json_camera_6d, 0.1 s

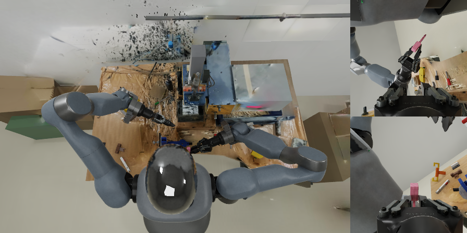R 77 191 1062, -92 38 -1, -20 -46 87, 16. L -13 47 1038, 88 42 20, -28 14 95, 28. Camera 1283, -1 -36 -93
{"right": {"position": [0.077, 0.191, 1.062], "rotation": [-0.328, -0.802, -0.499, -0.197, -0.458, 0.867], "gripper": 0.016}, "left": {"position": [-0.013, 0.047, 1.038], "rotation": [-0.376, 0.895, -0.240, -0.278, 0.138, 0.951], "gripper": 0.028}}

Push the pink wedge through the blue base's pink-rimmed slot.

{"right": {"position": [0.071, 0.182, 1.059], "rotation": [-0.282, -0.860, -0.425, -0.183, -0.387, 0.904], "gripper": 0.000}, "left": {"position": [-0.013, 0.047, 1.038], "rotation": [-0.377, 0.894, -0.240, -0.279, 0.137, 0.951], "gripper": 0.030}}
